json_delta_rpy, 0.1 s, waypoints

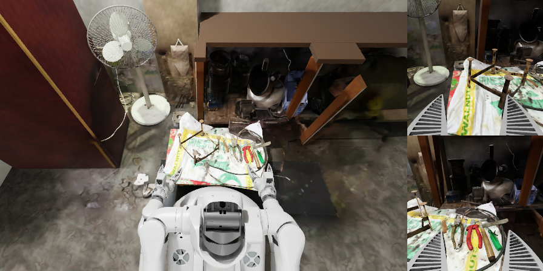R 382 -237 196, 92 4 -38, 3 -100 -2, 108. L 363 262 186, 91 -13 -41, -13 -99 3, 103. Camera -186 40 1323, 57 3 -82, 3 -100 -2

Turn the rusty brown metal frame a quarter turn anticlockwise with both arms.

{"right": {"position": {"x": 127.1, "y": 67.9, "z": 7.6}, "rotation": {"roll": -1.1, "pitch": 2.8, "yaw": 7.8}, "grip": 0.69}, "left": {"position": {"x": 110.3, "y": 9.5, "z": 24.8}, "rotation": {"roll": 0.8, "pitch": 0.7, "yaw": -22.0}, "grip": 0.62}}
